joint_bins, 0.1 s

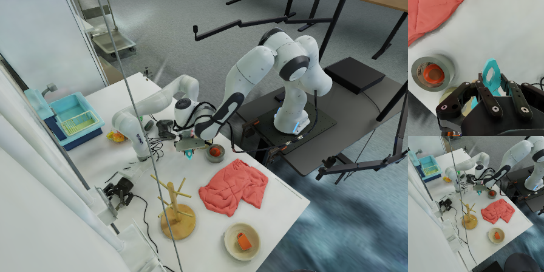R joints 14 36 -26 -111 24 141 85, 603 -120 92, -1 0 -100, 93 -38 -1, 40. Camera 912 525 1049, -35 -55 -76, -85 53 0

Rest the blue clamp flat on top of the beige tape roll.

127 124 127 122 128 131 125 0
